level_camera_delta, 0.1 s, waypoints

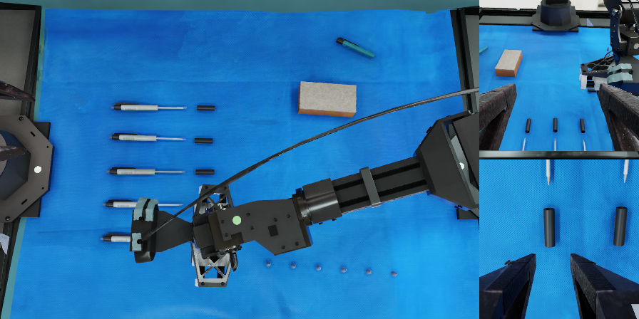R -48 719 38, -17 99 0, 2 0 100, 26. L -266 479 163, 100 6 -2, -2 -4 -100, 63. Camera 769, 1 97 24, 100 -1 0

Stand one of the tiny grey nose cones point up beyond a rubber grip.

R610480460500500491501 L500500501501500500500
